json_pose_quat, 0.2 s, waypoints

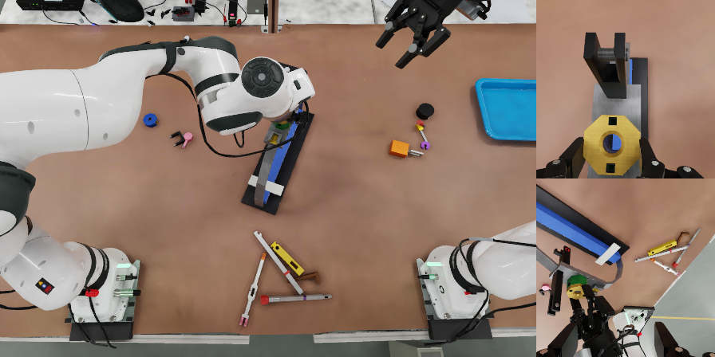R 409 -232 496, -37 52 -77, -90 -39 17, 69. L 389 -6 283, 36 -14 -92, -35 -94 0, 51. Camera -88 36 1046, 36 0 -93, -1 -100 0
{"right": {"position": [0.409, -0.232, 0.496], "rotation": [0.112, -0.770, 0.541, 0.320], "gripper": 0.069}, "left": {"position": [0.389, -0.006, 0.283], "rotation": [0.037, 0.965, -0.175, 0.193], "gripper": 0.051}}

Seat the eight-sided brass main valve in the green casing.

{"right": {"rotation": [0.112, -0.770, 0.540, 0.320], "gripper": 0.070}, "left": {"position": [0.389, -0.006, 0.280], "rotation": [0.039, 0.965, -0.175, 0.193], "gripper": 0.011}}
